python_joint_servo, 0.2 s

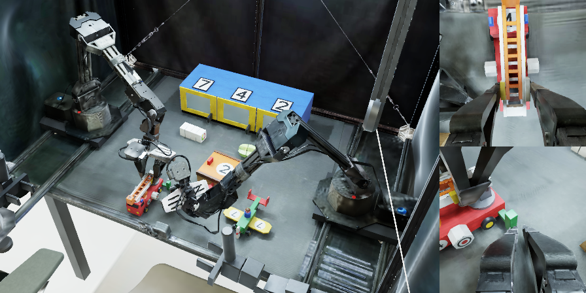R joints 36 43 5 -84 61 131, -154 50 19, 54 73 -43, 81 -58 3, 4. L joints -17 14 20 153 -55 -91, -186 118 63, -37 3 -93, 2 100 2, 35. Camera -963 -468 1076, 67 30 -68, 41 -91 0
right.servo_j([0.630, 0.744, 0.079, -1.470, 1.063, 2.283])
right.gripper.move(0.004)
left.servo_j([-0.299, 0.239, 0.355, 2.677, -0.957, -1.597])
left.gripper.move(0.035)

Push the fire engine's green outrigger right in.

right.servo_j([0.605, 0.776, -0.001, -1.466, 1.046, 2.247])
right.gripper.move(0.003)
left.servo_j([-0.299, 0.240, 0.359, 2.695, -0.948, -1.599])
left.gripper.move(0.000)
